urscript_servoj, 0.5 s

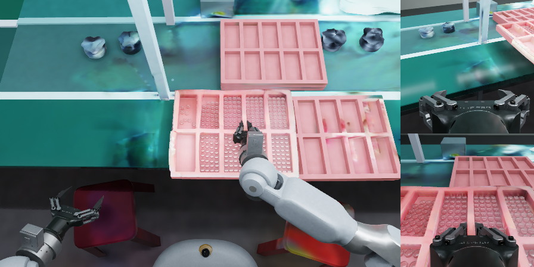R joints -37 50 -30 112 78 -21 65, 548 -134 109, 79 0 -61, 0 -100 0, 16. L joints 129 -70 -74 -135 -27 30 30, 298 353 152, 77 -19 -60, -26 -96 -3, 102. Camera 157 -12 1016, 36 3 -93, 2 -100 -3
servoj([-0.6509, 0.8796, -0.5263, 1.9533, 1.3627, -0.3739, 1.1297]) # right
rq_move(216) # right
servoj([2.2587, -1.2277, -1.2877, -2.3554, -0.4690, 0.5265, 0.5192]) # left
rq_move(0) # left

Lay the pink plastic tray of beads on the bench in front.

servoj([-0.6429, 1.0918, -0.6103, 1.8471, 1.2893, -0.3528, 1.2279]) # right
rq_move(255) # right
